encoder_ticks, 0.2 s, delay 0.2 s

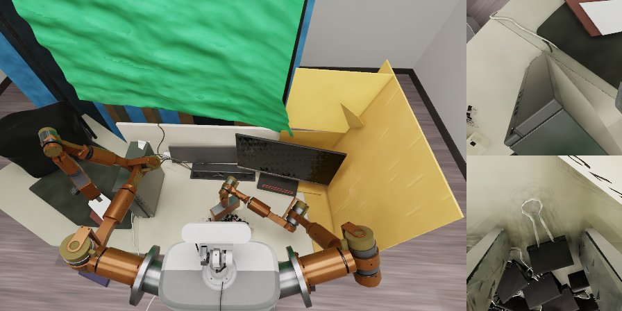R joints 148 -105 -129 -66 30 105 27, 336 15 13, 0 0 -100, 56 -83 0, 34. L joints -1 89 -125 -118 129 147 -11, 282 534 429, -3 3 -100, 70 71 0, 84. Camera -144 -50 1318, 56 2 -83, 0 -100 -2
3732,858,584,1296,2388,3238,2358,34,2036,3055,625,711,3516,3719,1922,84

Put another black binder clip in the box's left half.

3732,859,582,1291,2389,3238,2361,12,2036,3055,625,711,3516,3719,1922,83
